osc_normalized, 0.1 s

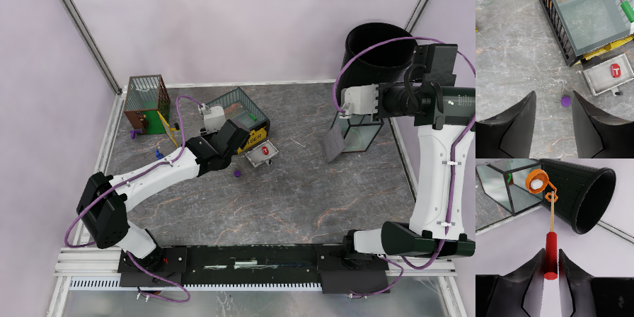R 308 -339 400, 70 14 -70, 70 5 71, 13. L 319 86 186, 81 11 -58, 19 -98 8, 38. Camera -176 1 949, 50 4 -86, 0 -100 -4

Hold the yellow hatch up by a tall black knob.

[-0.006, -0.021, 0.003, -0.006, 0.001, -0.022, 1.00, 0.011, -0.075, 0.003, 0.016, 0.003, -0.017, 0.11]
